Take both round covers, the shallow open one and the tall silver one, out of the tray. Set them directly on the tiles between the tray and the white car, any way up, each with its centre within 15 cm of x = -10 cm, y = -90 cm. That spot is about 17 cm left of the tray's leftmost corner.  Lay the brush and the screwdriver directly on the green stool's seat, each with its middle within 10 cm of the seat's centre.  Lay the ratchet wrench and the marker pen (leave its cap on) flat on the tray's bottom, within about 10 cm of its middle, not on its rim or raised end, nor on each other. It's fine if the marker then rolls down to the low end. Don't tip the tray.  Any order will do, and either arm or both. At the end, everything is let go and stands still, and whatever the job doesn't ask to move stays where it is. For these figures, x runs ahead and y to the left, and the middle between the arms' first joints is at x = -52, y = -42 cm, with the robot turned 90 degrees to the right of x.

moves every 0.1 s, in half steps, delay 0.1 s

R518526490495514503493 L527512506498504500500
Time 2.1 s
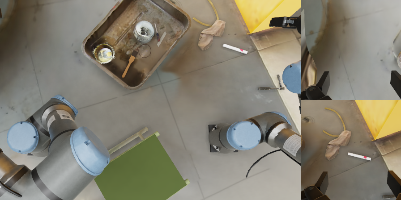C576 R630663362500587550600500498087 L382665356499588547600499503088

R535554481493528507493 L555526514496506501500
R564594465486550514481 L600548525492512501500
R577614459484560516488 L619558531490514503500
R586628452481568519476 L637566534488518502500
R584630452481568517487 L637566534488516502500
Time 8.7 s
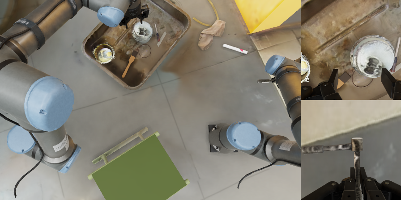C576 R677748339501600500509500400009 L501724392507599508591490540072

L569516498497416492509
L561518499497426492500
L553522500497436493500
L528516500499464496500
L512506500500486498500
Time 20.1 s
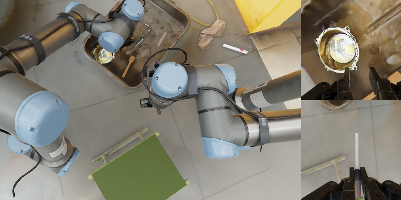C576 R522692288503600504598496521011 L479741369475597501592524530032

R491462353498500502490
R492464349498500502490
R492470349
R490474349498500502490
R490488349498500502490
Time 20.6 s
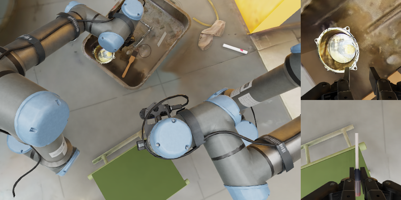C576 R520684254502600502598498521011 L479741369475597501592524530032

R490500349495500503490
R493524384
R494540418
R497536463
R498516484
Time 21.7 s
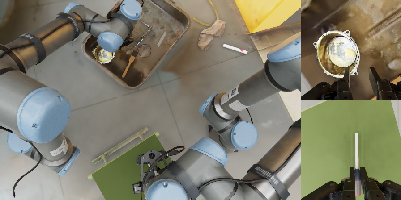C576 R518692227501600500598499521011 L477744372475597501592523530032

R500528500 L484554514
R500522500 L485556506
R500510500500500500520 L488548500
R500506500500500500520 L490536501
R500502500500500500520 L494520501
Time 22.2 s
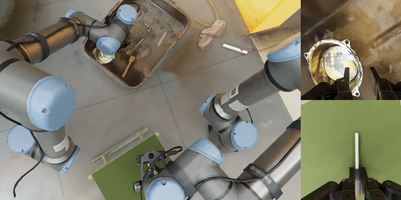C576 R519698227501600500598500521015 L474755374475597501592523530032

R498500500500500500511 L496516499
R498470500 L498508500500500502468
R498438500 L500506500500500502468
R500390500 L500502502500500500468
R500364500 L502502500500500500484
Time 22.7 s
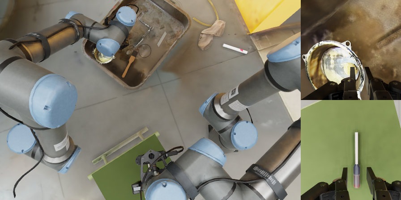C576 R518691227501600500598499521031 L473757374475597501592524530011

R500372500 L502502500500500500494
R500400500 L500502500500500500494
R500450500 L502500500500500500494
R500478500
L516478514
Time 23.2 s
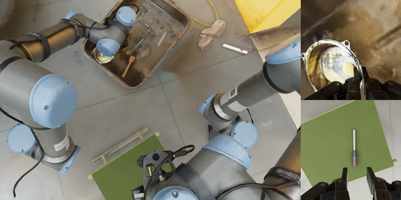C576 R518669227501600500598500521031 L473757374475597501592524530006

L530456529
L522408527
L502378514498502500494
L444380498498504502494
L402404490495504503494
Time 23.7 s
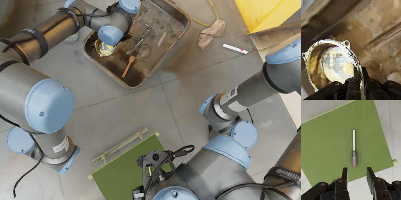C576 R518669227501600500598499521031 L475741378475597500592524529006

L361450480495504505494
L356472479495506505494
L350504478495506505494
L351514480495506505494
L353536481493504505494
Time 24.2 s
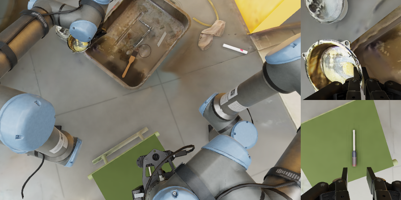C576 R518669227501600500598499521031 L445733373471596497593529524006

L357544481493506505494
L367564481495506505494
L373576482495506505494
L413580487
L445576492
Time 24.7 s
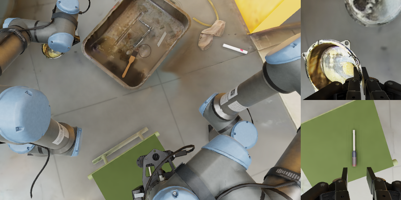C576 R518669227501600500598499521031 L415746369467594494592533519006

L480546497
L490520499
hold
hold
R510510530500496500500 L498516500
R519522561500492500500 L498534500
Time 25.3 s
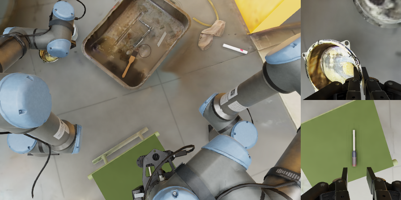C576 R519669227501600500598499522031 L410754369467594494592534518006

R535538608500486500500 L498544500
R544544630500482502500 L500540500
R556550644500478502500 L500530498
R558550642500478502500 L500522498
R561554640500478500500 L500512498500500502524
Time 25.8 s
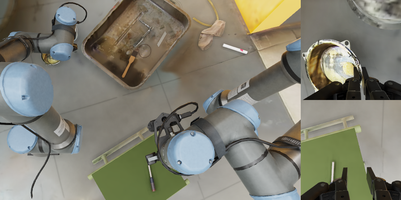C576 R528678253500600500594500534031 L410762369467594494592534519006

R562554640500478500500 L500508500500500502524
R567554637500478500500 L500502500500500500524
R571552636500478500500 L500500500500500500513
R574554632500478500500 L510470501
R576554632500478500500 L520438503
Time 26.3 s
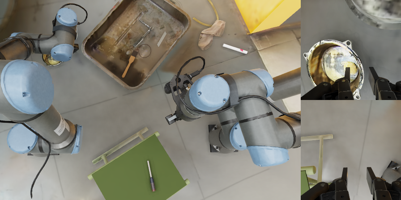C576 R544691284501600500586499550031 L410763368466594493592535518030

R580554629500478500500 L538392501501506496500
R585554627500478500500 L551372497501510492500
R589556626500478502505 L588382491504520486505
R591556624500478502505 L619408487505526482505
R594556621500478500506 L646442483505534480509
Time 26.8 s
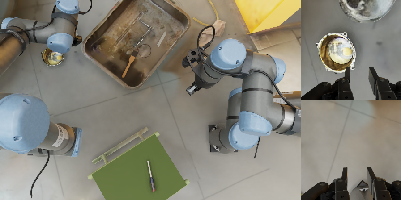C576 R563703314500600500576500565033 L422740368471596497595530511032

R596556617500478500500 L652456484505534479505
R600558616500478500500 L658480481505536479508
R603558612498478500500 L658488481505536477500
R608558609498478500500 L660502483505536479506
R610558607500478500500 L658510483503536478500
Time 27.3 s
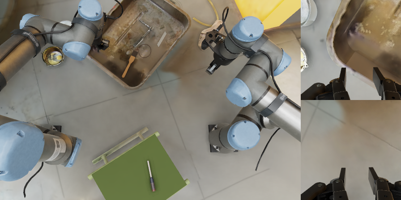C576 R586716340500600500563500578037 L457733363488599507598513485042

R612558603500480500500 L658524483503536478500
R615560601500480500500 L656532480503536478500
R617560598500478500500 L623544486505528482500
R619558598500478500500 L591548489504520486500
R620558592500478500500 L541534496501510494500
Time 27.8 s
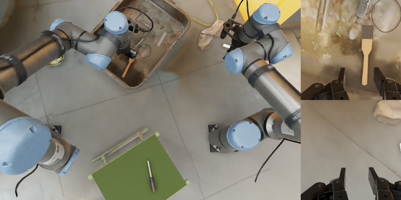C576 R612730363500600500549500587037 L490739360506599511592499461044

R624560591500480500500 L519516497
R625562587500478500500
R627564585500480500500
R605558568500484500500
R585554553500488500500
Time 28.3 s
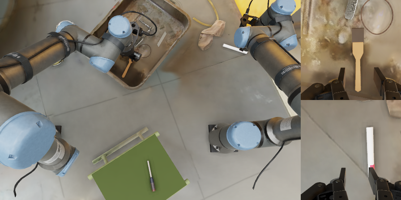C576 R639744383500600500533500594037 L494742359508599510591498458044

R541530526500492500500
R518514513
hold
hold
R485520508 L508516513
R467540515 L514534526
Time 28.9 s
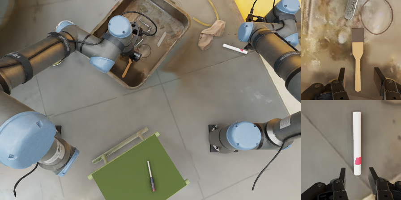C576 R647749388500600500529500596037 L494742359508599510591497458044

R457556516 L519548533
R463556515 L516548529
R478556509 L511550520
R492558503 L506554511
R500548500 L503546505
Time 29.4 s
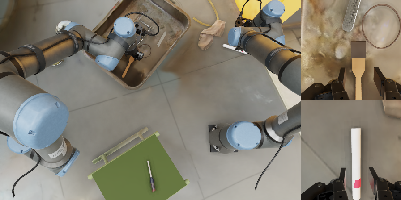C576 R640761391500600500529500596037 L498753365508599511591497458044

R500536500 L502536502
R500522500 L502520500
R500514498 L500514500
R500508498500500500463 L500506498500498500460
R500504500500500500463 L500504500500498500460
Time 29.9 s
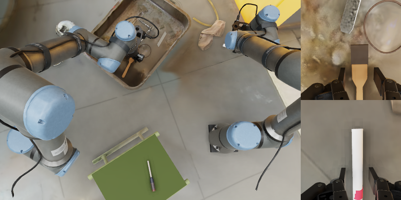C576 R640767391500600500529500596036 L498759366508599511591497458044

R500504500500500500464 L500502500500498500460
R500504500500500500479 L498502500500500500472
R500502500500500500484 L498502500500500500477
R500502500500500500484 L498500500500500500477
R498468498500500500484 L498470498500500500477
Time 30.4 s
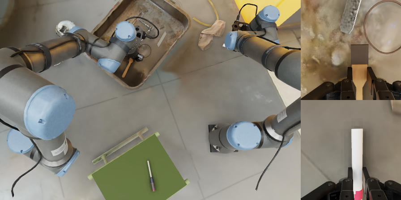C576 R640767391500600500529500596015 L498759366508599511591497458023

R498436500 L498440498
R480386501500506500490 L501390496
R463364505502514500490 L501364494
R427360504504528501490 L502358458500498500490
R404374504504536501490 L501372423498496502490
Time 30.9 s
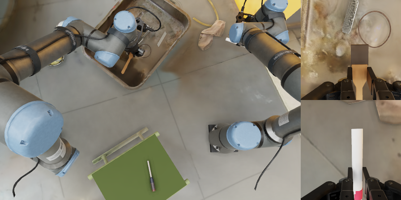C576 R636747391500600500534500594015 L498740364508599510591497458023

R376402502504546503490 L502394389
R364418505504550503490 L501404381498496502490
R352442503506556503490 L503416371498496502490
R346452504506558501490 L503420367496496501490
R344468502506560501490 L503426365496496501490
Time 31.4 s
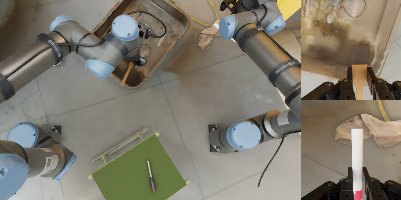C576 R606728391500600503567498574015 L499717339506599509592498461023

R342476503506560501490 L502428363498496502490
R342488503504560501490 L502432361497494504490
R342496503504560501490 L502434361497496504490
R340504501504558503490 L504438361498496502490
R342508501506558503490 L504440359498496502490
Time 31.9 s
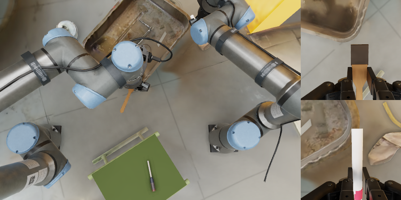C576 R570724392502600506594496535015 L500701307504600506593499464023

R342514503506558501490 L503444357498494502490
R342518505506560501490 L503446355495494503490
R342526503504560501490 L503450355496496501490
R344530502504560503490 L503454355496496501490
R344536502504558501490 L501460351498496502490
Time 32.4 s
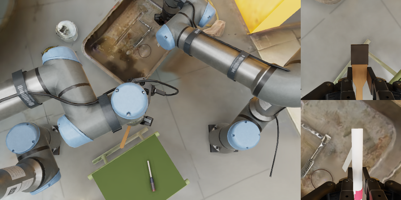C576 R534729393504599509599497488015 L501689275502600503594499467023

R348540502506558501490 L503464351498494502490
R350552501504556501490 L504478349497494504490
R354560501504556503490 L503490351495494503490
R389568500502542500490 L501518383
R421568501502530500490 L502538419
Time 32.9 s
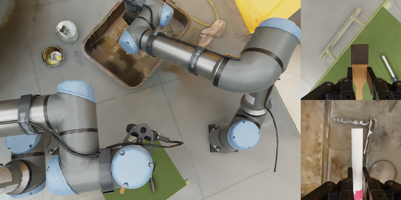C576 R500740393508599510584499446016 L502684241500600501596500471023

R465542501502512500490 L501534466
R484516502 L500516486
hold
hold
hold
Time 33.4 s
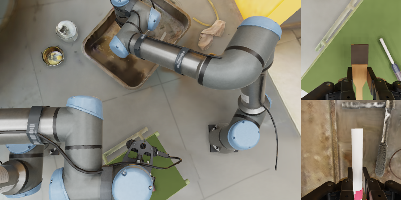C576 R493747393508599510579499439016 L502688233500600500596500471023

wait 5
R502518502 L500518500
R502536502 L500536500
R503548505 L500544502
R505546505 L500540502
R507534505 L500528500
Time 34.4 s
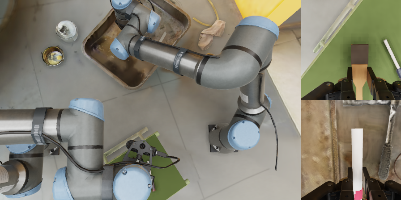C576 R493752393508599510579500439016 L502694233500600500596500471023

R506526503 L500520500
R504516503500502498520 L500510500500500500520
R504514501500502498520 L500508500500500500520
R504508501498500498520 L500502500500500500520
R502506498498500500512 L500500500500500500513
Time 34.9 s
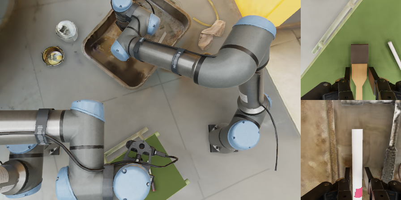C576 R493755394508599511579500439029 L502698233500600500596500471036

R498474498 L500468500
R499444496 L500438500
R497392495500500500540 L502390500500500500540
R495364493500500500540 L500366500500500500540
R495370495500500500540 L502372500500500500540
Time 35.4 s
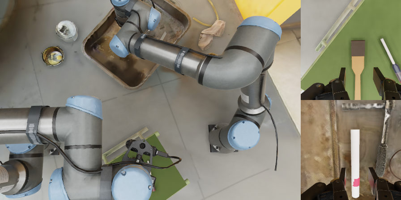C576 R493743393509599510579499439042 L502685233500600500596500471050

R497396495500500500539 L500400500500500500531
R498446498500500500527 L502450500500500500519
R498476498500500500516 L502478500500500500506
hold
hold
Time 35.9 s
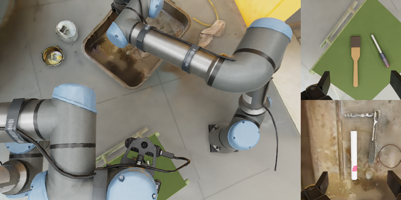C576 R492727393509599510579500438087 L502669233500600500596500471087

hold
hold
hold
hold
hold
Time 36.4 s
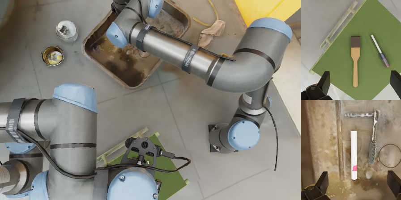C576 R492727392509599510579499438087 L502669233500600500596500471087

hold
hold
hold
hold
hold
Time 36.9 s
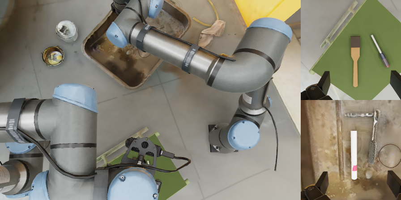C576 R492727392509599510579499438087 L502669233500600500596500471087

hold
hold
